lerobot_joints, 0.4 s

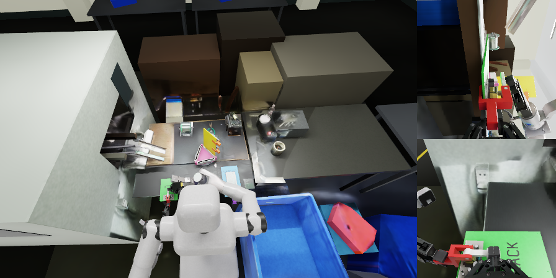R joints 36 8 -70 -80 23 18 33, 297 242 57, -8 90 -43, 100 8 -1, 0. L joints 59 21 0 -97 -99 6 -54, 201 250 10, 97 -26 -1, 0 -1 100, 16. Camera -110 -30 1330, 53 -2 -85, -6 -100 -2
{"right_j1.pos": 35.8, "right_j2.pos": 8.5, "right_j3.pos": -70.0, "right_j4.pos": -80.3, "right_j5.pos": 23.0, "right_j6.pos": 18.0, "right_j7.pos": 33.1, "right_grip.pos": 0, "left_j1.pos": 59.1, "left_j2.pos": 21.0, "left_j3.pos": 0.2, "left_j4.pos": -96.5, "left_j5.pos": -99.0, "left_j6.pos": 5.9, "left_j7.pos": -54.0, "left_grip.pos": 23}

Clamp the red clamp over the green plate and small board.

{"right_j1.pos": 35.9, "right_j2.pos": 13.0, "right_j3.pos": -68.0, "right_j4.pos": -87.9, "right_j5.pos": 24.6, "right_j6.pos": 21.1, "right_j7.pos": 33.5, "right_grip.pos": 0, "left_j1.pos": 58.6, "left_j2.pos": 20.9, "left_j3.pos": 0.4, "left_j4.pos": -95.8, "left_j5.pos": -99.1, "left_j6.pos": 6.2, "left_j7.pos": -54.8, "left_grip.pos": 57}
